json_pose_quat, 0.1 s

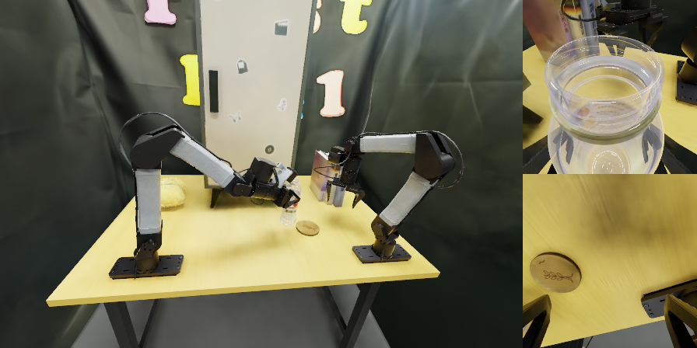R 174 -303 127, -8 10 -99, -47 -88 -5, 97. L 140 -77 181, 37 -86 -36, -92 -39 -1, 60. Camera -511 150 557, 90 -15 -40, -13 -99 7
{"right": {"position": [0.174, -0.303, 0.127], "rotation": [0.037, -0.968, 0.243, 0.050], "gripper": 0.097}, "left": {"position": [0.140, -0.077, 0.181], "rotation": [0.309, 0.686, -0.458, 0.474], "gripper": 0.060}}

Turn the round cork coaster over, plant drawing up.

{"right": {"position": [0.159, -0.339, 0.138], "rotation": [0.007, -0.981, 0.192, 0.019], "gripper": 0.098}, "left": {"position": [0.146, -0.126, 0.178], "rotation": [0.309, 0.690, -0.450, 0.476], "gripper": 0.058}}
